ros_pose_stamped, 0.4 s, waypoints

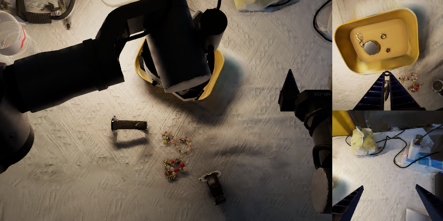R 439 -223 91, 81 11 -58, 14 -99 0, 103. L 382 46 82, 4 -2 -100, -46 -89 0, 12. Camera 184 28 1011, 16 2 -99, 14 -99 0
right_pose: {position: {x: 0.4387, y: -0.2228, z: 0.0907}, orientation: {x: -0.887, y: -0.063, z: -0.456, w: 0.032}}
right_gripper: {position: 0.1034}
left_pose: {position: {x: 0.3823, y: 0.0459, z: 0.0817}, orientation: {x: 0.971, y: -0.239, z: 0.024, w: 0.005}}
left_gripper: {position: 0.0115}

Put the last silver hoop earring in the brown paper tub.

left_pose: {position: {x: 0.4207, y: 0.0231, z: 0.0417}, orientation: {x: 0.976, y: -0.209, z: 0.060, w: 0.013}}
left_gripper: {position: 0.0000}
